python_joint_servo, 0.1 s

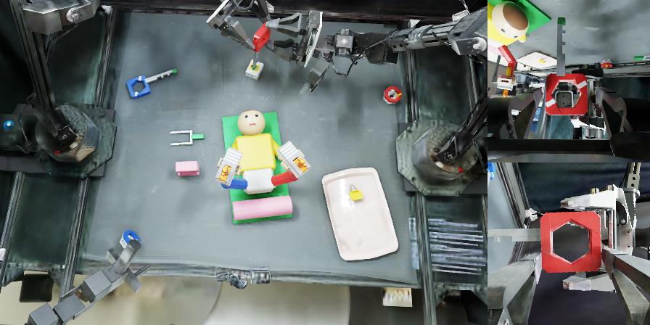R joints -44 16 38 -45 -66 -59, 224 -17 189, 3 100 5, 9 -5 99, 54. L joints 47 22 -4 -65 72 95, 225 5 192, -49 -72 -48, 85 -51 -11, 70. Camera -292 25 909, 28 0 -96, 5 -100 1
right.servo_j([-0.760, 0.275, 0.659, -0.791, -1.154, -1.036])
right.gripper.move(0.054)
left.servo_j([0.818, 0.380, -0.066, -1.126, 1.257, 1.660])
left.gripper.move(0.070)

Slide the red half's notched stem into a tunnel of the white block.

right.gripper.move(0.013)
left.servo_j([0.810, 0.392, -0.058, -1.133, 1.253, 1.671])
left.gripper.move(0.071)
